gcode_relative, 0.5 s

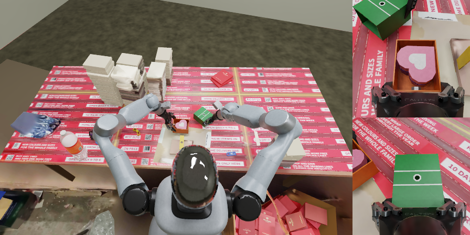R 614 -140 35, 36 34 -87, 70 -72 0, 93. L 564 77 33, -4 -50 -86, -100 6 1, 86. Camera -154 36 1192, 56 3 -83, 3 -100 -2

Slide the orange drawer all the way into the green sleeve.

T1 G91 G1 X-19.9 Y21.2 Z13.4 A0.2 B-0.5 C17.5 S51.7
T2 G91 G1 X-2.3 Y23.8 Z8.0 A-3.6 B0.2 C-0.9 S44.7
